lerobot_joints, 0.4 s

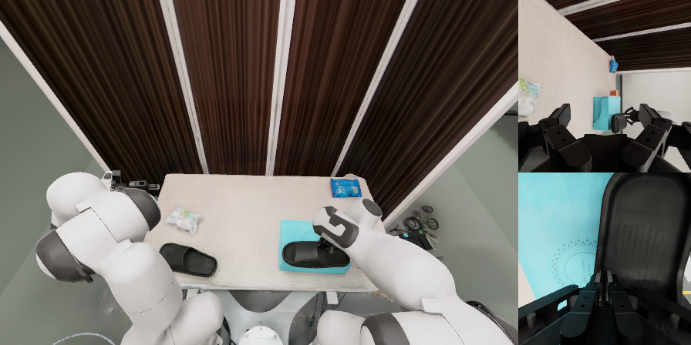R joints -13 -22 15 -164 33 140 20, 343 -210 148, 2 26 -97, -100 0 -2, 5. L joints 30 20 24 -112 -59 76 13, 454 476 280, 33 -88 -34, 1 -36 93, 85. Camera -61 52 1060, 65 1 -76, 6 -100 3
{"right_j1.pos": -12.7, "right_j2.pos": -21.7, "right_j3.pos": 14.9, "right_j4.pos": -164.5, "right_j5.pos": 33.3, "right_j6.pos": 140.2, "right_j7.pos": 19.6, "right_grip.pos": 6, "left_j1.pos": 29.9, "left_j2.pos": 19.6, "left_j3.pos": 24.4, "left_j4.pos": -111.8, "left_j5.pos": -59.3, "left_j6.pos": 75.9, "left_j7.pos": 13.2, "left_grip.pos": 100}

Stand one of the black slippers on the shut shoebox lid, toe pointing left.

{"right_j1.pos": -12.7, "right_j2.pos": -21.7, "right_j3.pos": 14.9, "right_j4.pos": -164.5, "right_j5.pos": 33.5, "right_j6.pos": 140.4, "right_j7.pos": 19.1, "right_grip.pos": 34, "left_j1.pos": 29.9, "left_j2.pos": 19.6, "left_j3.pos": 24.4, "left_j4.pos": -111.8, "left_j5.pos": -59.3, "left_j6.pos": 75.9, "left_j7.pos": 13.2, "left_grip.pos": 100}
